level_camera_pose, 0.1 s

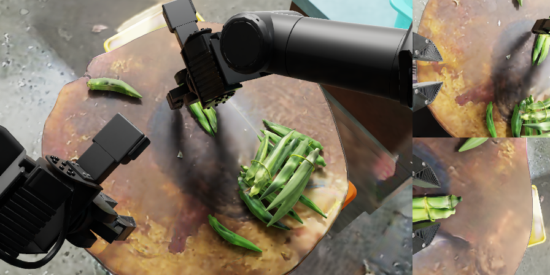R -22 797 435, -15 94 31, 92 2 40, 54. L -132 686 172, 18 97 19, 74 0 -68, 32. Camera 957, 0 92 40, 100 0 0
R495699359485594531592502540054 L467672293518597519574500432032

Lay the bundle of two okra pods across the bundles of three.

R495699359485594531591502540047 L467672293518597519573500432033
